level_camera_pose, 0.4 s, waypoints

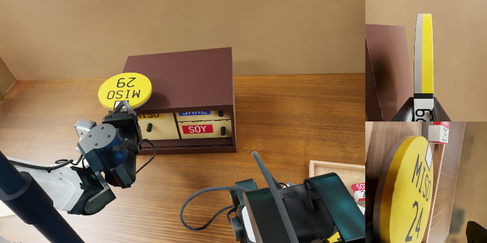R 196 642 285, 89 40 20, 40 -91 7, 64. L -211 463 525, -9 -2 100, 7 -100 -2, 12. Camera 700, -12 71 70, 99 16 0
R549660321589540520540409507064 L447616381491498600507400498012

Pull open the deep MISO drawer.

R542649319590540520539408506064 L443613377510495599536407492000
